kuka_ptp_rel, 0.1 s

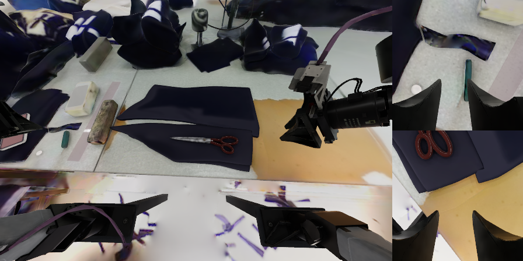R joints 3 70 64 -62 -26 -46, 242 -246 176, 31 46 -83, 81 -58 -2, 43. L joints 53 97 67 -24 19 22, 281 610 103, 60 25 -76, 40 -91 2, 33. Camera 104 1 451, 44 1 -90, 2 -100 -1

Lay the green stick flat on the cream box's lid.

R: PTP_REL {A1 -0.15, A2 -0.03, A3 0.05, A4 0.00, A5 0.06, A6 0.05}
R: GRIP(43.8)
L: PTP_REL {A1 -0.50, A2 -0.38, A3 -1.63, A4 1.07, A5 -0.27, A6 -0.35}
L: GRIP(31.5)
